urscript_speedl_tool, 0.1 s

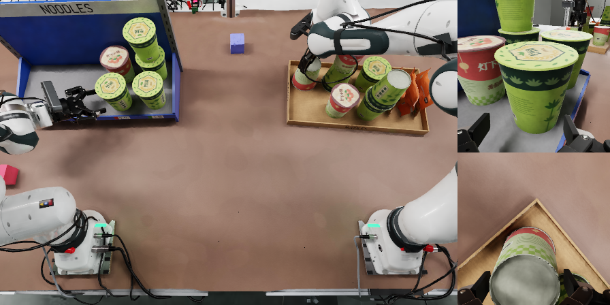R 307 932 706, 0 100 0, 70 -1 71, 90. L -479 914 545, 82 34 47, 49 1 -87, 89. Camera 1034, -1 94 35, 100 1 0

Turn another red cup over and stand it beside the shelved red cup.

speedl(in_tool([0.000, 0.000, 0.000, 0.00, 0.00, 0.00]), a=5) # right
rq_move(0) # right
speedl(in_tool([0.001, 0.002, 0.004, 0.00, 0.00, 0.00]), a=5) # left
rq_move(0) # left
